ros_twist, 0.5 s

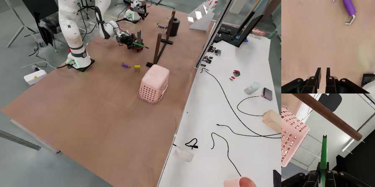R 445 -289 239, 95 -26 17, 2 60 80, 12. L 233 276 172, 0 27 -96, -100 0 0, 14. Camera 861 -1149 871, -22 54 -81, 89 44 6

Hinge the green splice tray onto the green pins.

right_twist: {linear: {x: -0.097, y: 0.070, z: 0.023}, angular: {x: -0.48, y: 0.09, z: 0.20}}
right_gripper: {position: 0.000}
left_twist: {linear: {x: 0.000, y: 0.000, z: 0.000}, angular: {x: 0.00, y: 0.00, z: 0.00}}
left_gripper: {position: 0.014}
